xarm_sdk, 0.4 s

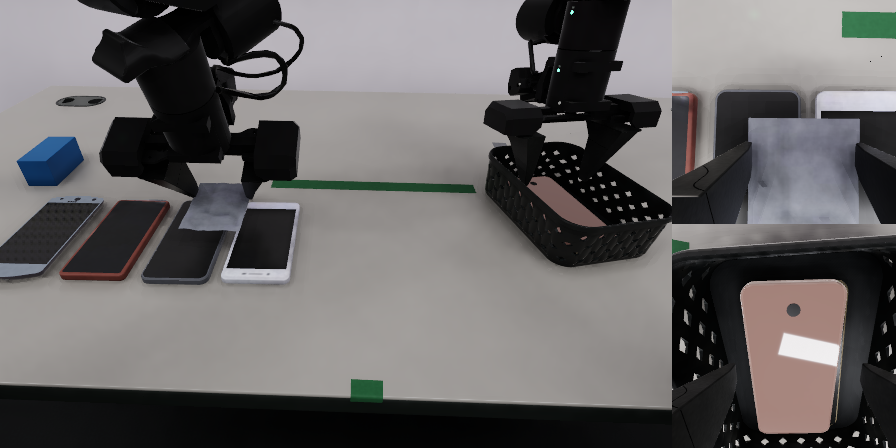R 357 -257 52, -14 -3 -99, 16 -99 1, 79. L 298 148 55, 40 1 -92, 0 -100 -1, 63. Camera -100 10 302, 81 1 -59, 2 -100 1
right.set_servo_cartesian([356.8, -257.2, 51.9, 179.6, 8.2, 9.3])
right.set_gripper_position(840)
left.set_servo_cartesian([298.5, 148.1, 54.7, -179.6, -23.5, -0.1])
left.set_gripper_position(667)

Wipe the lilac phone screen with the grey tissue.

right.set_servo_cartesian([357.0, -257.3, 52.0, 179.5, 8.2, 9.3])
right.set_gripper_position(850)
left.set_servo_cartesian([343.8, 195.1, 54.2, -179.6, -22.3, -0.1])
left.set_gripper_position(616)
